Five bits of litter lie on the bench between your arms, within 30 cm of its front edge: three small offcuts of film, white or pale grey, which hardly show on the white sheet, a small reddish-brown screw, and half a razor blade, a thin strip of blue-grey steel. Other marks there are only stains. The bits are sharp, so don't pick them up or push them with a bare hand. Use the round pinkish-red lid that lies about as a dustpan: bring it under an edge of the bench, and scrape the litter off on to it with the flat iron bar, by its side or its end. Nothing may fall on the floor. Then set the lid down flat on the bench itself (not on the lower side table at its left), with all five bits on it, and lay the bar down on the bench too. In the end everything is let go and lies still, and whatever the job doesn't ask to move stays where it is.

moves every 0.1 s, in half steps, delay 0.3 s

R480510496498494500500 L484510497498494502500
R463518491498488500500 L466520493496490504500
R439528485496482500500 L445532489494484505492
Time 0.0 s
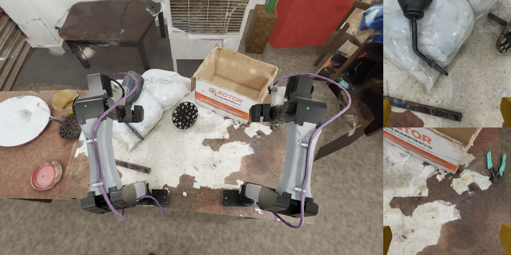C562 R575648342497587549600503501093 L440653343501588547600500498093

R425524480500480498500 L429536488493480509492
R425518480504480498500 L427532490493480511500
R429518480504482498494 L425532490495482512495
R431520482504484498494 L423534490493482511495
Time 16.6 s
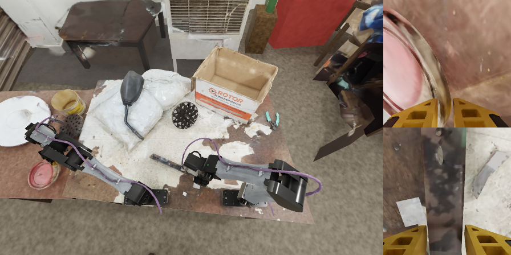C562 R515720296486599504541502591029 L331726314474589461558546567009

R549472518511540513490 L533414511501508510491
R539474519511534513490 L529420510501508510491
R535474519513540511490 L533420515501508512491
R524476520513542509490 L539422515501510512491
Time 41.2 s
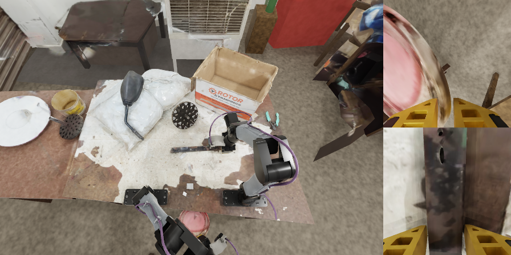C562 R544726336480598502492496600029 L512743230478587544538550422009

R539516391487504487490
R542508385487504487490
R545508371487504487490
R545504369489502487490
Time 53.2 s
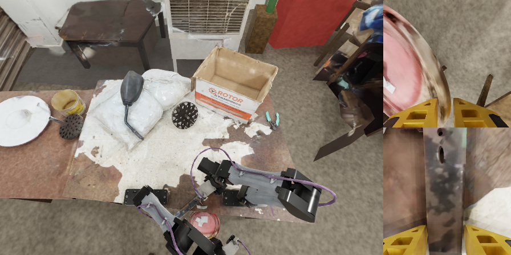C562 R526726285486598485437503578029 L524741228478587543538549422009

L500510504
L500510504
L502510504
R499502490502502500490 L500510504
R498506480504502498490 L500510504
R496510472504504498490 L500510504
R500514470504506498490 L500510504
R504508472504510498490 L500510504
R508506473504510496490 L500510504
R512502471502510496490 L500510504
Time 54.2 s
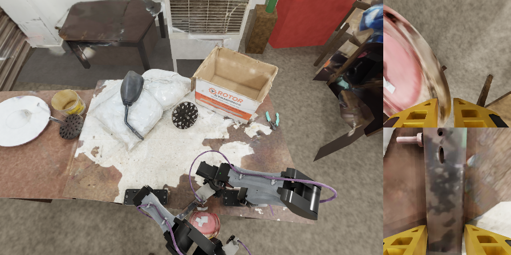C562 R525727281486598486436502577029 L524741228478587543538549422009

R510506473502512496490 L500510504
R510510475504512498490 L502508502
R508510475504512498490 L502504500
R510512475504510498490
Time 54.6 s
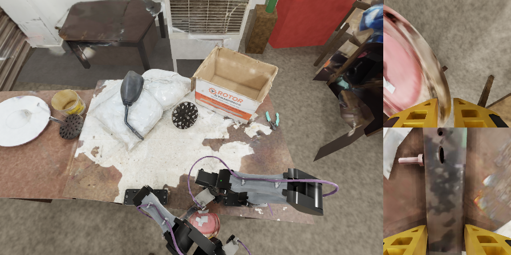C562 R525727276486598486437502577029 L524742228477587544538550422009

R512512475502510496490
R514512475502510496490
R516514475502508498490
R515512485504508498490
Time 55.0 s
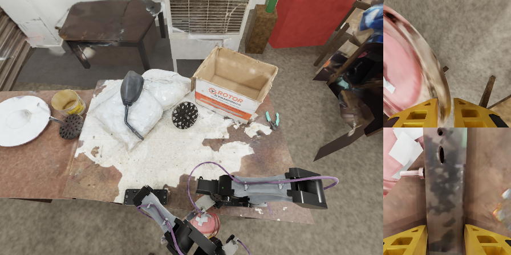C562 R525727271486598487438502578029 L524743229477586545538550422009

R515510487504508498490
R515508483502508498490
R514510481504508498490
R515514487504508498490
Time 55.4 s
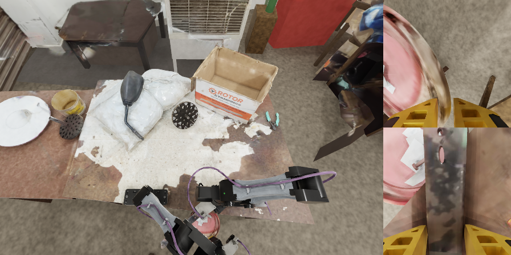C562 R525727267486598487438502579029 L524743229477586545538550422009

R515510489502508498490
R511514483504506500490
R511516483504506500490
R510516495504506498490
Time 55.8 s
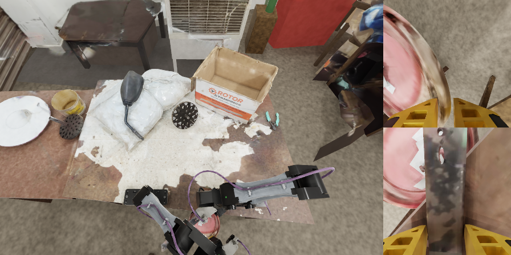C562 R526727264486598487439502579029 L524743229477586545538550422009

R506520498504508500490
R506522500506508500490
R508520505504506500490
R500500500500500500490
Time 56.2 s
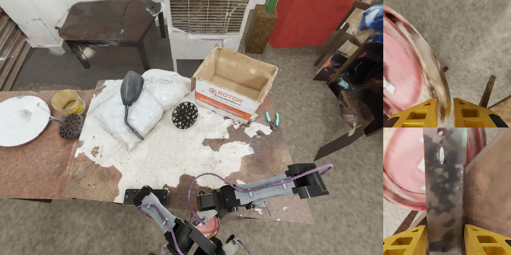C562 R527727262487598487439502579029 L524743229477586545538550422009

hold
hold
hold
hold
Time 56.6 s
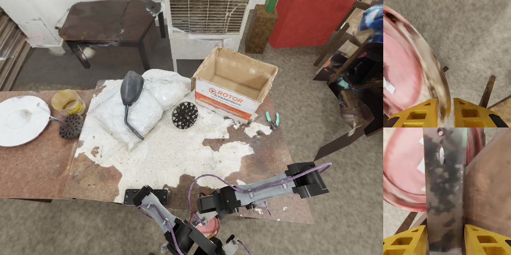C562 R527727262486598488440501580029 L524743229477586545538550422009

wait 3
R499486512498500502490 L501502490
R496470524496500506490 L500504480
R494462550495498508490 L496504474
R488454571497496512490 L488502471
R479452564499492514490 L484500477
R471452566499484518490 L478496474
R470456570500480520490 L474494474504496504491
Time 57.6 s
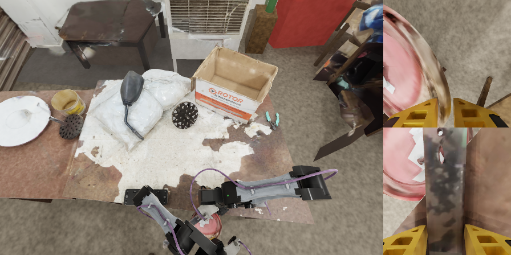C562 R530726267490598486443506582029 L526744227479587544538549421009

R478462578499482516490 L472492474503496506491
R491468584501486514490 L470490473503496506491
R501468582501486514490 L468490473503496506491
R510470579501488512490 L466488473503494506491
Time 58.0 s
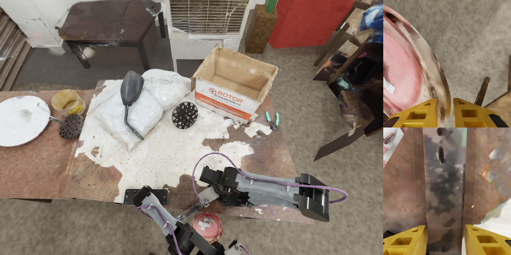C562 R530722278488598484445506583029 L527744223481588543538547421009

R524474572501492510490 L464478477505496508491
R533478565501496510490 L461466483505496508491
R543480560499500510490 L459458489505496508491
R550482556497510508490 L454446494505496508491
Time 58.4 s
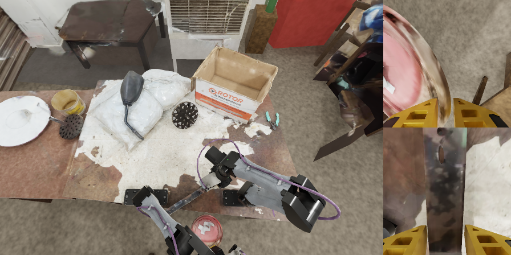C562 R533721293486598485447505585029 L527744219482588543538547420009

R552484554497518508490 L456430494503498506491
R537484539497516508490 L460430495
R532486531497520508490 L460412493500498502491
R530488529499528508490 L458400495498500502491
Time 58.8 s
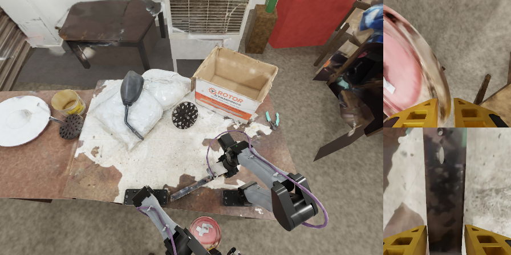C562 R542720304483598488455504589029 L524742218480587545536550421009

R535490533499538508490 L452394498
R539492539500544506490 L448392502502500504491
R537496543502546506490 L446396518
R536498547502548504490 L445400536504498504491
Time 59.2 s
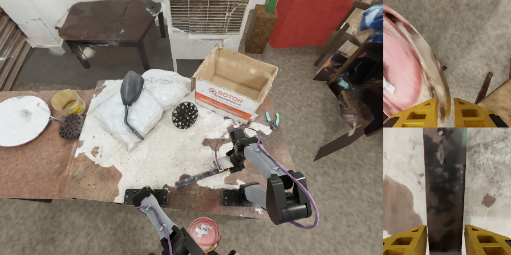C562 R549721309481598490469504595029 L522734217481587545535549420009

R529504542504540502490 L448420566503494506491
R519512538504530500490 L457438585503492506491
R510508529504520500490 L468458574502492504491
R505508518502514500490 L486474575500492500491
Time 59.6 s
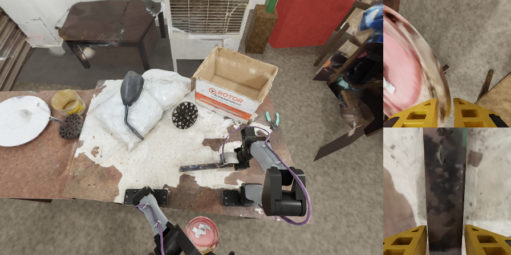C562 R557723313480598493491505599029 L518724218482588545534548419009

R503508510502510500490 L494484574496494498491
R504506504500508500490 L495484562496496496491
R502510500498506498490 L501482566495496494491
R502512494496506498490 L502484570495498492491
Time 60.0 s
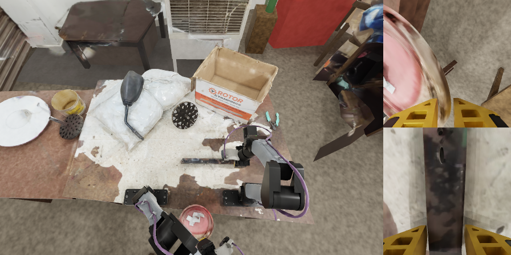C562 R558725317479598497499503600029 L513720231476585547536552423009

R501512492496506498490 L499484562497498492491
R501508492496506500490 L500484570497498492491
R500504494496506500490 L500488572497498492491
R500504494496506500490 L497488564497500492491
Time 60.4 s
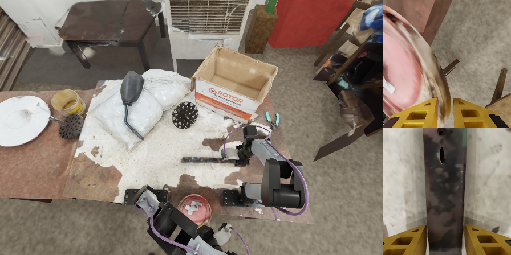C562 R559726318480598498500502600029 L513720242473585545539553424009

R500504494498506500490 L500488570497498492491
R500504494496506500490 L502488572497500492491
R500504494496506500490 L501488564499500492491
R500504494498506500490 L499492562499500492491
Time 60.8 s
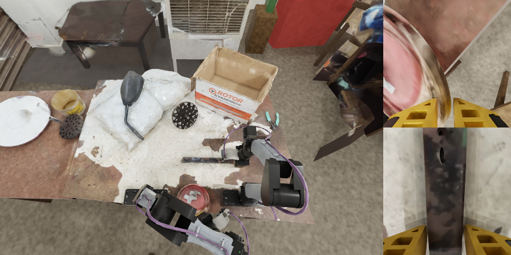C562 R559727318481598498500502600029 L512720253471585543542552426009

R500504494496506500490 L500496552499502492491
R500504494496506500490 L498498550499502492491
R500504494498506500490 L501494538501502492491
R500504494498506500490 L502500522501504492491
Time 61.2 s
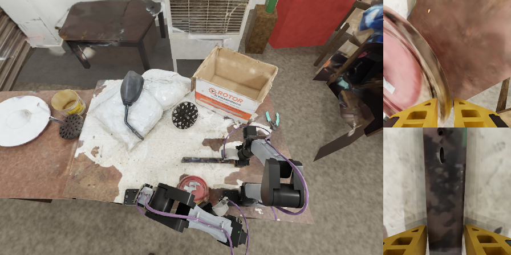C562 R559727318481598498500502600029 L512721264470586542544551427009

R500504494496506500490 L501506510499504492491
R500504494496506500490 L498510506499504492491
R500504494496506500490 L498508506500502494491
R500504494498506500490 L498508504500502494491
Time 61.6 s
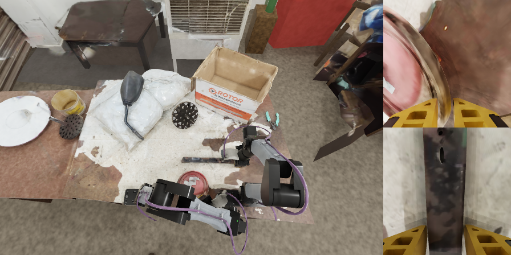C562 R559727318481598498500502600029 L513723269470586541545551427009

R500504494498506500490 L498510504
R500504494 L496510506
R500504494 L494512505
R500504494 L494514505
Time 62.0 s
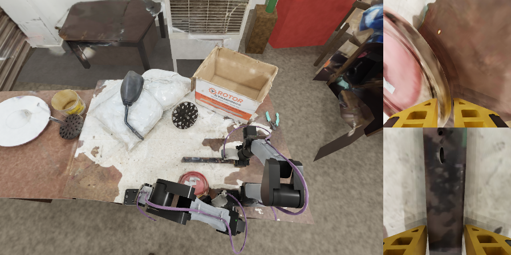C562 R559727318481598498501502600029 L513725269471587541546550426009

R500504494 L492512505
R500504494 L491510507
R500504494 L491506507
R500504494 L489504507
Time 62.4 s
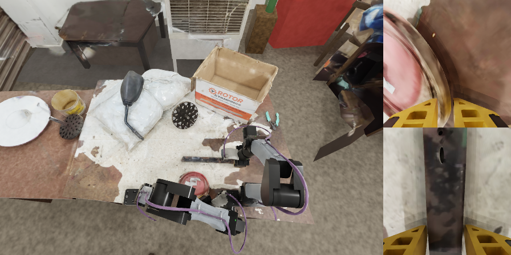C562 R559726318480598498502502600029 L514726269473587540546549426009

R500504494 L489504507
R500504494 L489504507
R500504494 L487504507
R500504494 L487504507
R500504494 L489504507
R500504494 L489504507
R500504494 L489504507
R500504494 L489504507
R500504494 L489504507
R502504494 L489504507
R500504494 L492502505
R500504494 L496500504
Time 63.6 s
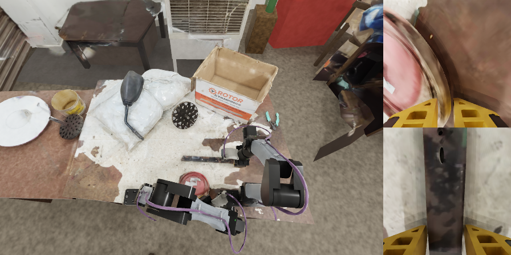C562 R559726318480598498503502600029 L514726269473587540546548426009

R500504494
R500504494
R500504494
R500504494498500500538 L500498500500500498514
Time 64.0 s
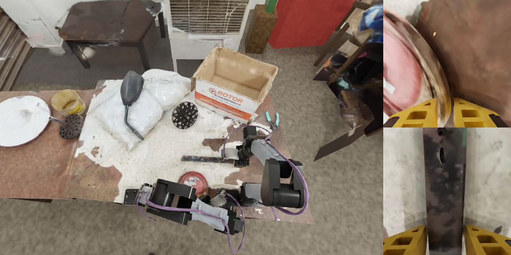C562 R559726318480598498503502600029 L512727270472587541546550426009

R502504494498500500538 L500498500500500498512
R502504494498500500532 L500498500500500498510
R500500500500500500500 L500500500500500500500
hold
hold
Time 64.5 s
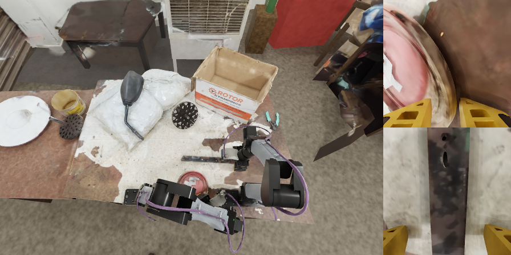C562 R558726318479598498503503600065 L512727271472585544544552427020

R504500496
R506500497
R506500497
R504500498
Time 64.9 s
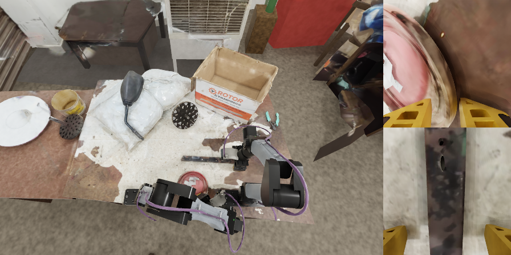C562 R557726318477597499504502600065 L512727271472585544544552427020

R500500500500500500500
hold
hold
hold
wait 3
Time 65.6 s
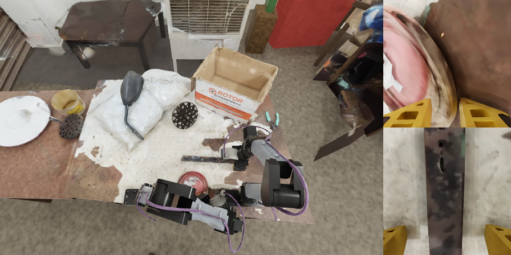C562 R557726318477597499504502600065 L512727271472585544544552427020

R506502497498498494500 L500502494496498498500
R512504495497498492500 L503504490494498496500
R512492495497498492500 L505492486494498498500
R512480495497498492500 L507480485494498498500
R510458495497498492500 L512458479494498498500
R510438497499498492500 L516438471494498498500
R512414505503498492500 L517414467
R510406501500498494500 L511400467
R509416491497498494500 L503404468
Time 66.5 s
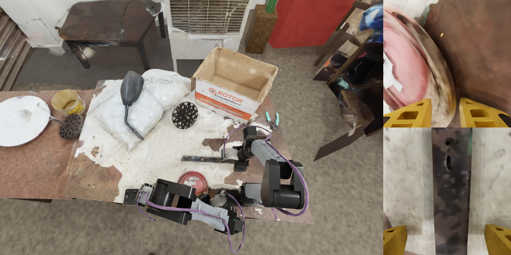C562 R558725317477597497504504600065 L513725270472586543545551427020

R507430485493498493500 L496412472
R508456481493498493500 L490436481
R509470485493498493500 L485454487
R509480489497498494500 L487466487
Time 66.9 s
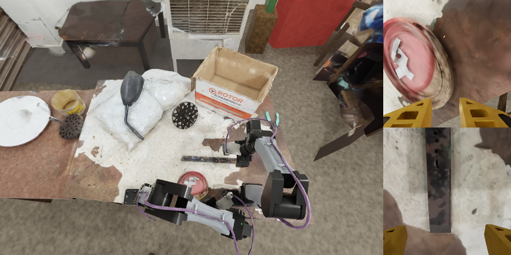C562 R558713320478598501504500600065 L517715267474587542545550426020

R508480495498498494500 L491470487498494496500
R508482501500498494500 L495470486496496496500
R510482501502498494500 L495472486497496494500
R510482503502498494500 L495472486497496494500
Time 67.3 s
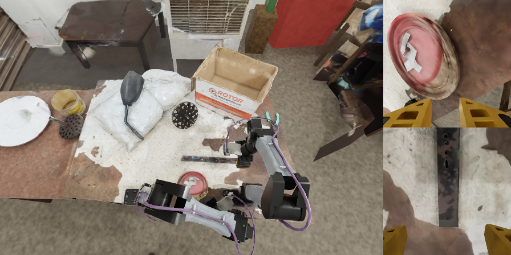C562 R558711318478597497504504600065 L516712267471586543543552426020

R510482503502498494500 L497472486497496494500
R508482503502498494500 L495472486496496496500
R508482503502498494500 L495474486496496496500
R508482503502498494500 L495474486496496496500
R510482503502498494500 L497474486496496496500
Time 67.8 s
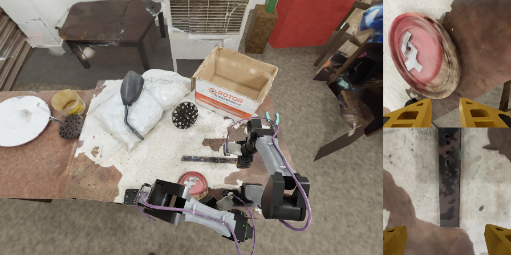C562 R558711317478597497504504600065 L516712267471586543544552426020

R510482503502498494500 L497474486496496496500
R508484503502498494500 L497474486496496496500
R506486500502498494500 L497474486497496494500
R506486502 L497474486497496494500
R506486502 L497476488498496494500
R506486502 L499478490
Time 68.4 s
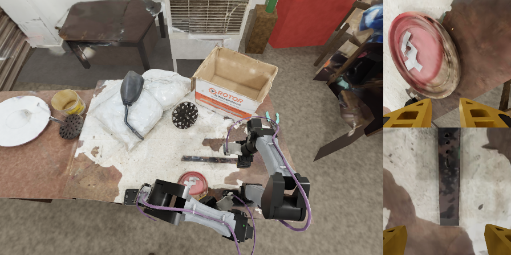C562 R558710318478598497504504600065 L516712267471586543544552426020

R506486502 L499480490
R506486502 L501482490
R506486502 L501482490
R506486502 L501482490
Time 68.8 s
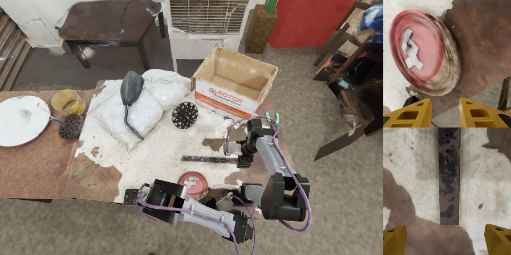C562 R558710317479598497504504600065 L516711266471586542545551427020

R506490502 L501482490
R504494500 L501482490
L499484492
L498490496
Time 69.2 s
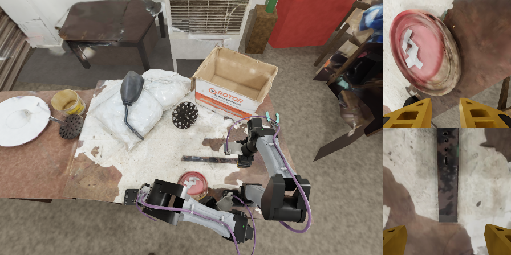C562 R559709318480598498504503600065 L516711266471586542545551427020

L498496498
hold
hold
hold
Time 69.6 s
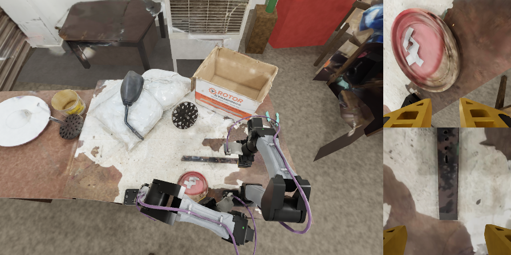C562 R559708318480598498504503600065 L516709265473587542546550427020

hold
hold
hold
hold
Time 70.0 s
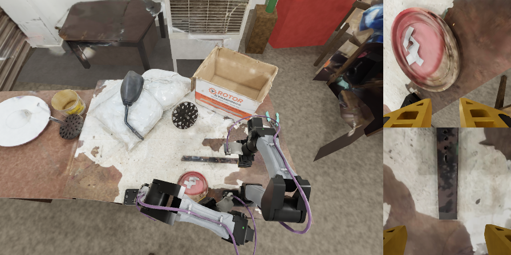C562 R559708318481598498504503600065 L516708265473587542546550427020

hold
hold
hold
hold
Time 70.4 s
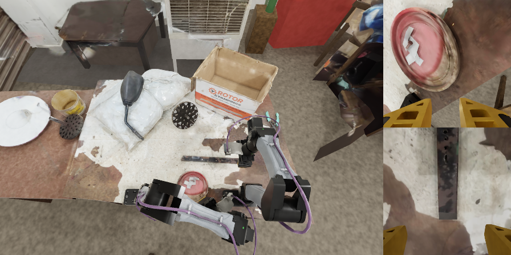C562 R559708318481598498503503600065 L516708265473587541547550427020

hold
hold
hold
hold
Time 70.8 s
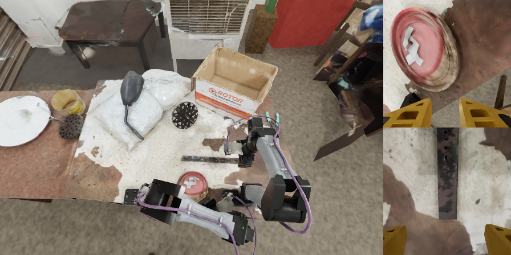C562 R559708318481598498503503600065 L516708265473587541547550427020

done
